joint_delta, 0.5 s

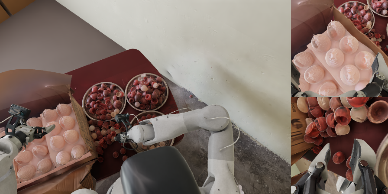R joints 11 -80 -29 -106 84 31 -4, 321 150 64, 15 58 -80, 21 -81 -55, 34. L joints 128 -29 -162 -118 -7 -19 -76, 360 439 342, 75 -30 -58, -39 -92 -2, 126. Camera 43 17 1169, 42 -3 -91, -9 -100 -1

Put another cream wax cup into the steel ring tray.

R489483493521484489505499
